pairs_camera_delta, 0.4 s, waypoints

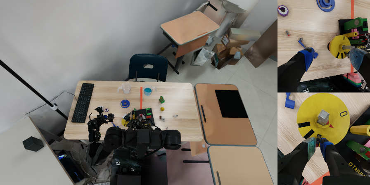R -81 263 1207, -39 16 91, 64 -66 39, 6. L -220 180 1112, 34 -11 93, 92 -17 -36, 55. Camera 1268, 2 -50 -87

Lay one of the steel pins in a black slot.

R: position x=+0 y=-3 z=-5 rotation rx=+0.0 ry=-0.1 rz=+0.0 grip=-6 | L: position x=+0 y=+0 z=+0 grip=+1
